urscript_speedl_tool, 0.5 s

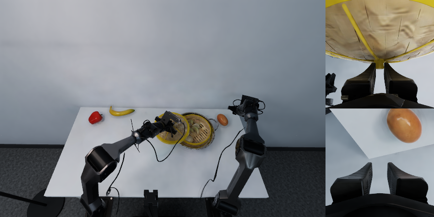R 491 797 607, 18 86 47, -93 0 36, 23. L 68 781 510, 51 63 59, -75 -1 66, 13. Camera 951, 2 78 62, 100 -2 0

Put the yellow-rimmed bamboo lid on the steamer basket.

speedl(in_tool([0.000, 0.000, 0.000, 0.00, 0.00, 0.00]), a=5) # right
rq_move(194) # right
speedl(in_tool([-0.088, -0.124, 0.140, 0.19, -0.04, 0.10]), a=5) # left
rq_move(255) # left
